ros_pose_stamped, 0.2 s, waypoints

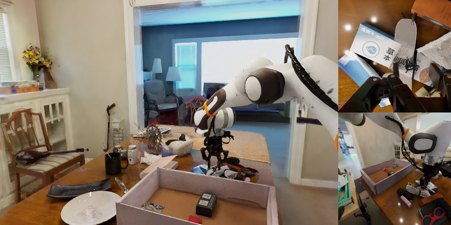R 512 -508 47, -2 1 -100, -100 -3 2, 48. Camera 197 548 539, 47 -86 -19, -88 -48 -1
pose: {position: {x: 0.5120, y: -0.5078, z: 0.0468}, orientation: {x: 0.717, y: -0.697, z: -0.011, w: 0.006}}
gripper: {position: 0.0481}

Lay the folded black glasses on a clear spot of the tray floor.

pose: {position: {x: 0.5189, y: -0.5098, z: 0.0369}, orientation: {x: 0.716, y: -0.698, z: 0.000, w: 0.000}}
gripper: {position: 0.0478}
